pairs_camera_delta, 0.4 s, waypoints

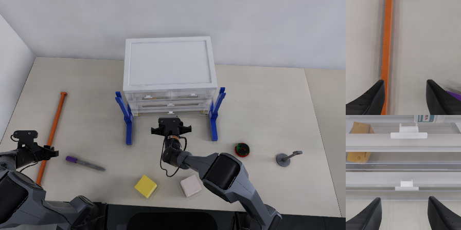R -10 20 961, -5 -58 81, 100 -5 2, 48. L -504 138 879, -2 -3 100, 100 2 2, 42. Camera 937, 0 -41 -91

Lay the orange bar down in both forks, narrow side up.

R: position x=+4 y=+11 z=+11 rotation rx=-2.3 ry=+0.3 rz=+0.3 grip=+1 | L: position x=-22 y=+17 z=-3 rotation rx=-3.0 ry=+1.2 rz=+1.5 grip=+1
